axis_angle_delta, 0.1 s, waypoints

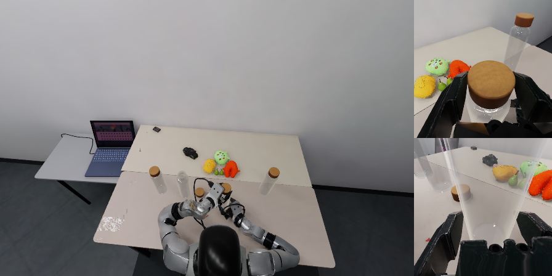R 278 -35 68, 75 60 -29, 63 -78 -1, 63. L 285 -33 215, 73 -63 -27, -65 -76 0, 48. Camera -86 37 1017, 64 3 -77, 6 -100 0

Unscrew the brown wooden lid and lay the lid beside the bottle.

right position: 0.1 -0.1 -0.1; rotation: -0.69 0.49 -0.53 0.7; gripper: 2.2
left position: -0.2 0.0 1.5; rotation: -0.08 -0.08 0.99 10.0; gripper: 0.5
